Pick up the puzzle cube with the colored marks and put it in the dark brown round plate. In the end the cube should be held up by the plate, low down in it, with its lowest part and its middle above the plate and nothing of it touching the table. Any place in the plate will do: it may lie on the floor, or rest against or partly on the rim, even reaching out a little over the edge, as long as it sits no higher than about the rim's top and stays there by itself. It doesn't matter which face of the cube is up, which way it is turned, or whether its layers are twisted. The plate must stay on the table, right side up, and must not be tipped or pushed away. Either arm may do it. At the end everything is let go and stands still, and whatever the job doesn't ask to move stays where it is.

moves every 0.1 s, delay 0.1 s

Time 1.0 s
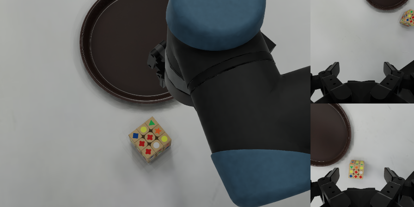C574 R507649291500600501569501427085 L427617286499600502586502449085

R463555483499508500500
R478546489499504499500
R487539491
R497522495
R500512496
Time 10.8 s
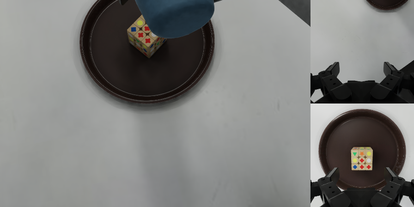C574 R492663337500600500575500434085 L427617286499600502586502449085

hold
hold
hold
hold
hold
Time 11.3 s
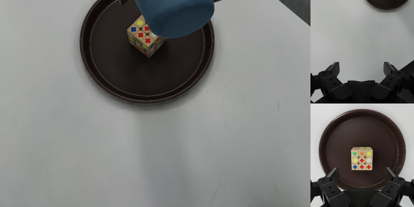C574 R492663337500600500575500434085 L427617286499600502586502449085

done
